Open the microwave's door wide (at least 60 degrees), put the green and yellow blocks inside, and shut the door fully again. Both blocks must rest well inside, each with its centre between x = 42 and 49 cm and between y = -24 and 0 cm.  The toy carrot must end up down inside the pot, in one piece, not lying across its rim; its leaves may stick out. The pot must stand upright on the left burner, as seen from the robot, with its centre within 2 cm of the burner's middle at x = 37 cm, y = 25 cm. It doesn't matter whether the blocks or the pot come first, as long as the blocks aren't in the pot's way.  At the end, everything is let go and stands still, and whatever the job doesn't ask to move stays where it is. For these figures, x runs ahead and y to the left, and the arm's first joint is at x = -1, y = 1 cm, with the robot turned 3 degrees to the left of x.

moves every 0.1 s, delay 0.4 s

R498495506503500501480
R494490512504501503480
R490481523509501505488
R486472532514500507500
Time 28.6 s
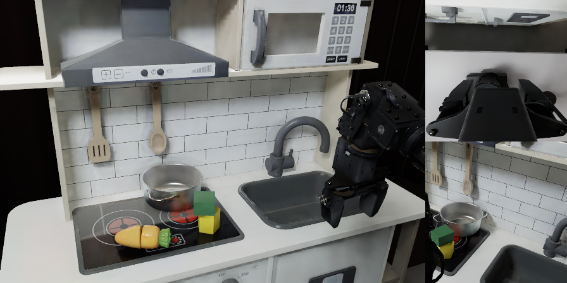C522 R552575363501599512409506459052

R484469537515500508500
R482468538516500509500
R482468539516500509500
R482467539516501509500
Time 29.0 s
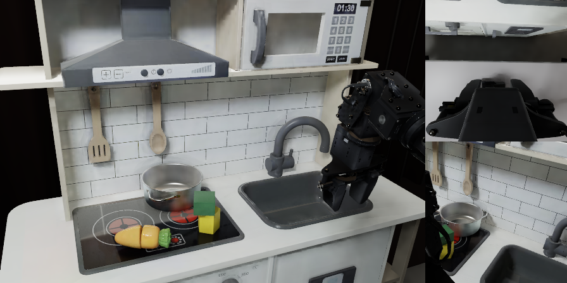C522 R550570368497597523409507459033

R482467540516501509500
R481468540516500509500
R480469539515499509500
R480468539515499509500
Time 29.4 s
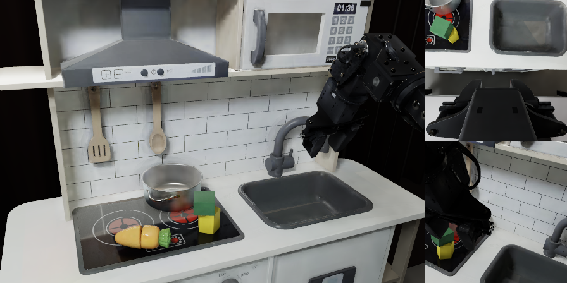C522 R544556382487588546408507461033

R480468539515499509500
R479469540515499509500
R480473539514500509500
R480477539512499508500
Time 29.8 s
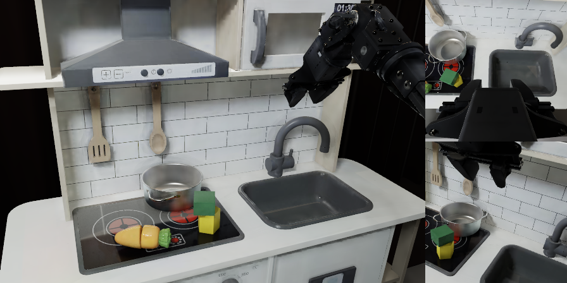C522 R538542397478571567408506462033

R482488532506499505500
R485498524501499503500
R488502519
R490500515
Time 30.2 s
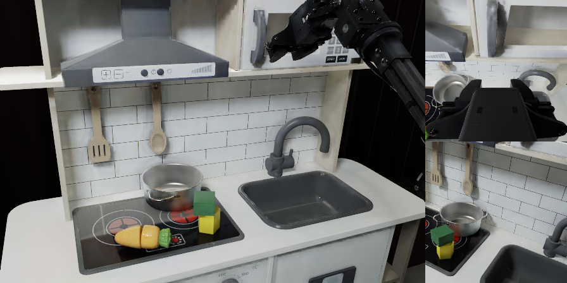C522 R532528411471550581407505463033

R492501511
R492502509
R493502509
R493502510
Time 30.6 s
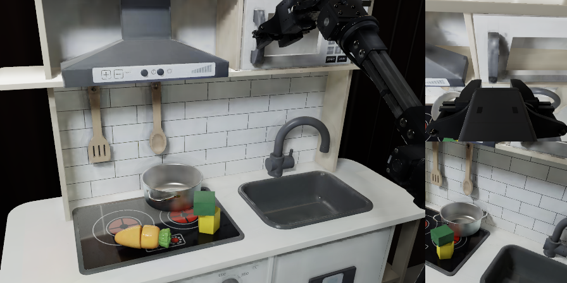C522 R528526419469546583407504463033

R493503510
R492503510
R493503508
R495503505499500501474
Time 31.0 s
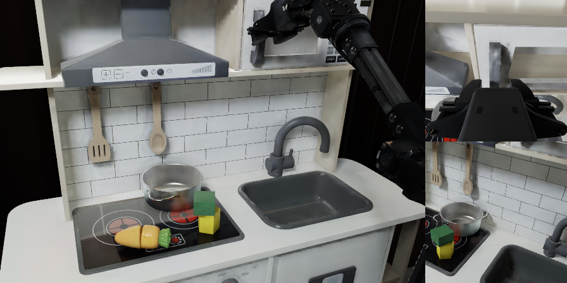C522 R526525422468545583407503463033

R496503503499500501474
R496502502499500501486
R498503502499500500495
R498503502499500500495
